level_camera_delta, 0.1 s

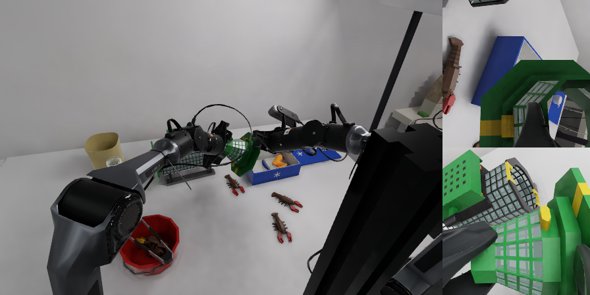R 111 441 600, -51 59 63, 83 52 18, 6. L 11 451 601, 40 61 69, 39 -79 47, 50. Camera 650, 0 60 80, 100 0 0

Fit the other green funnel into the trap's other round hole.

R500500500500500500494 L500500500500500500495
